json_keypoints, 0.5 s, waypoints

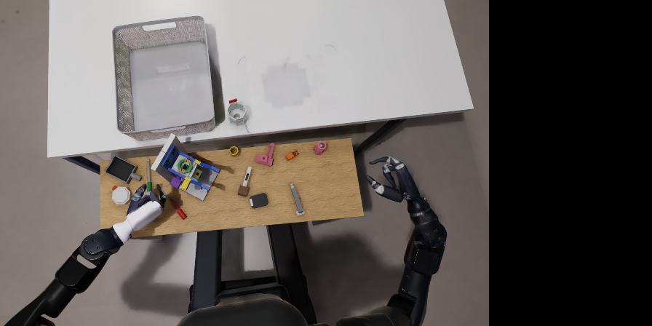R 335 -362 185, 29 91 31, 86 -39 34, 29, tips -55 88 160, -59 138 172, -48 91 112, -66 101 104, -85 106 97. L 409 218 68, 96 -10 -27, -15 -97 -17, 26, tips -5 95 162, -6 148 169, 13 109 112, 26 107 111, 47 108 113. Camera 208 -24 1061, 22 -3 -97, -16 -99 -1
{"right": {"points": [300.5, -470.8, 147.8, 313.8, -352.6, 176.9, 356.2, -371.9, 193.8], "thumb": [-54.7, 88.3, 160.2], "index": [-59.0, 137.7, 172.1], "middle": [-48.0, 90.7, 112.0], "ring": [-65.8, 100.6, 103.9], "little": [-84.5, 105.7, 96.6]}, "left": {"points": [293.5, 230.2, 99.5, 405.2, 195.8, 63.7, 412.0, 240.6, 71.6], "thumb": [-4.6, 95.1, 162.4], "index": [-5.8, 147.7, 169.5], "middle": [12.7, 109.1, 112.4], "ring": [26.4, 106.5, 111.1], "little": [46.8, 108.4, 113.3]}}

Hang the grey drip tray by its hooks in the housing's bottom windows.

{"right": {"points": [300.5, -470.8, 147.7, 312.1, -351.8, 176.2, 357.8, -372.7, 194.5], "thumb": [-54.6, 88.7, 160.1], "index": [-59.0, 137.2, 172.0], "middle": [-48.0, 90.7, 111.9]}, "left": {"points": [360.9, 222.0, 88.2, 474.6, 242.6, 46.7, 454.4, 290.4, 47.5]}}
